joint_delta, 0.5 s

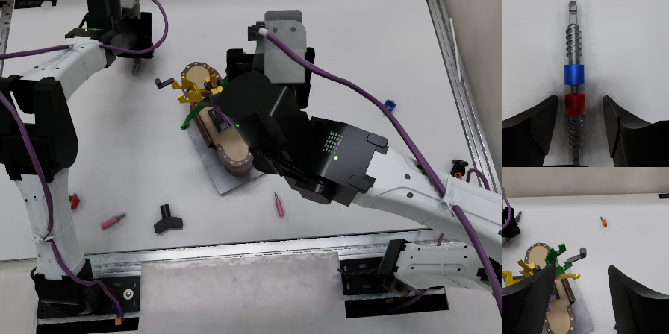R joints 59 78 74 -19 59 21, 302 -68 318, 98 -3 -20, -3 -100 -2, 59. L joints -8 136 103 -12 1 1, 588 214 22, 70 -13 -70, -18 -98 0, 52. Camera -30 -28 804, 33 -1 -94, -7 -100 -1

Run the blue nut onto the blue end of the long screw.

R500500500500500500501 L506506513496499500499
